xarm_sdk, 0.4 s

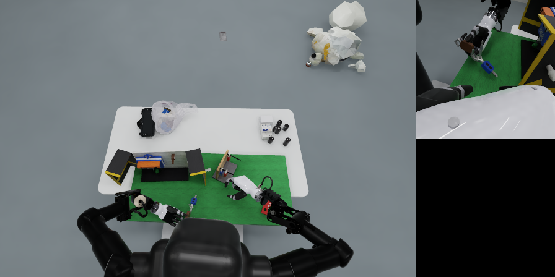R 326 -107 213, -21 88 -43, 95 29 12, 35, tips -56 111 186, -62 170 204, -63 120 151, -83 124 141, -103 129 132. L 221 81 120, -5 -97 24, -1 -24 -97, 29, tips 36 112 188, 38 178 198, 43 126 147, 64 131 139, 85 135 132. Camera 34 -18 1286, 47 1 -88, 4 -100 1
right.set_servo_cartesian([326.3, -107.2, 213.2, 164.0, -63.7, 121.3])
right.set_gripper_position(326)
right.move_thumb(-56.1, 110.6, 186.2)
right.move_index(-62.5, 169.8, 203.7)
right.move_middle(-63.1, 119.7, 150.6)
right.move_ring(-83.2, 124.5, 140.8)
right.move_little(-103.4, 129.3, 131.8)
left.set_servo_cartesian([220.6, 81.5, 120.2, -76.0, 0.2, 177.3])
left.set_gripper_position(274)
left.move_thumb(35.7, 112.4, 187.8)
left.move_index(38.5, 178.3, 198.3)
left.move_middle(43.0, 126.4, 146.6)
left.move_ring(64.4, 131.3, 139.4)
left.move_little(85.4, 134.8, 132.2)

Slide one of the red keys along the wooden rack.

right.set_servo_cartesian([380.6, -195.1, 160.1, 175.4, -72.7, 84.3])
right.set_gripper_position(388)
right.move_thumb(-56.1, 110.9, 186.0)
right.move_index(-62.5, 169.0, 203.7)
left.set_servo_cartesian([220.4, 81.5, 120.1, -76.0, 0.3, 177.3])
left.set_gripper_position(0)
left.move_thumb(35.7, 112.2, 187.8)
left.move_index(38.5, 178.0, 198.3)
left.move_middle(42.9, 126.4, 146.4)
